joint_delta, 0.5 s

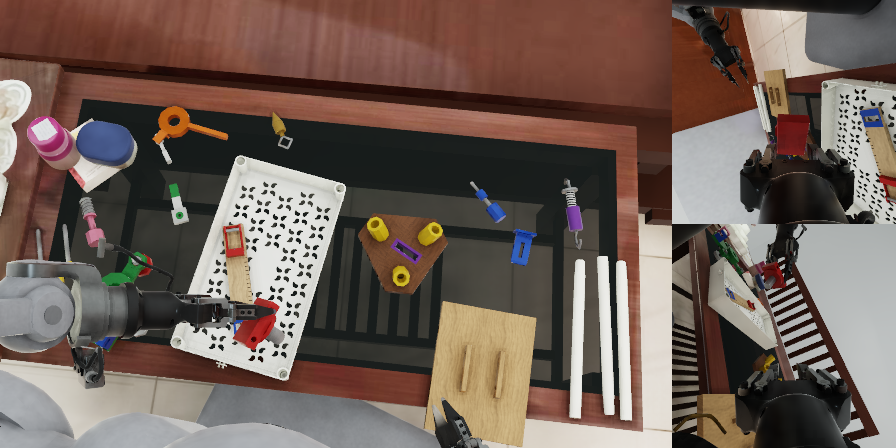R joints -88 37 -16 91 -54 14 45, 226 -112 153, 66 73 -15, 39 -16 91, 27. L joints 96 -16 -1 -110 79 -3 -23, 239 167 180, 45 -74 -50, -1 56 -83, 44. Camera 120 -5 1193, 26 12 -96, 43 -90 0

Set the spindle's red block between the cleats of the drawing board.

R555424503600604611347501 L286258588654470221404456
